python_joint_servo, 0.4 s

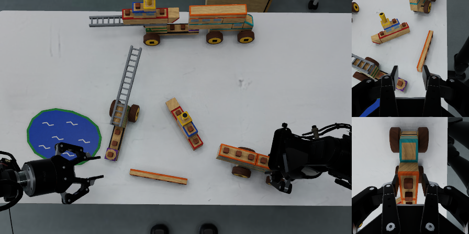R joints 98 -55 -34 111 -111 32 19, 278 -221 114, 7 24 -97, -96 28 0, 43. L joints -82 76 31 -107 -52 -18 29, 269 211 158, 22 -73 -65, -97 -16 -16, 42. Camera 166 21 1005, 26 0 -97, -1 -100 0
right.servo_j([1.707, -0.957, -0.601, 1.935, -1.942, 0.556, 0.337])
right.gripper.move(0.043)
left.servo_j([-1.425, 1.322, 0.548, -1.874, -0.913, -0.311, 0.499])
left.gripper.move(0.042)

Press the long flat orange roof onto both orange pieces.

right.servo_j([1.707, -0.954, -0.601, 1.933, -1.944, 0.558, 0.337])
right.gripper.move(0.047)
left.servo_j([-1.481, 1.011, 0.525, -1.808, -0.902, -0.063, 0.519])
left.gripper.move(0.030)
